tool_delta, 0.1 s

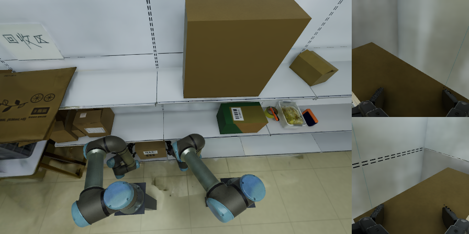R -115 1469 590, -50 62 61, 6 73 -68, 88. L -411 1468 562, 48 56 67, -7 -74 67, 88. Camera 1757, -1 85 53, 100 1 0

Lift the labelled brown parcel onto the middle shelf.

R499500485500499500500 L484501495501499501500
